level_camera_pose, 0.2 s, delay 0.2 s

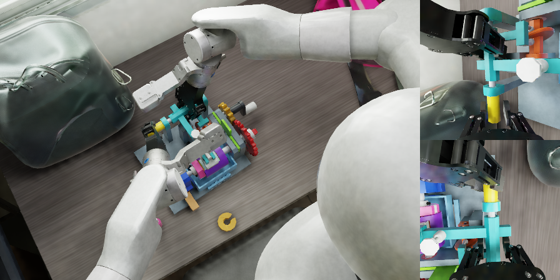R -56 1100 446, -23 96 -15, -56 -1 83, 28. L -123 1099 390, -13 70 70, 41 68 -61, 26. Camera 1220, 0 95 32, 100 0 0
R486775361477596485444499583028 L469775347487570570541568439026

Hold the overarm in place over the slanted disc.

L468775347486570570541568439026
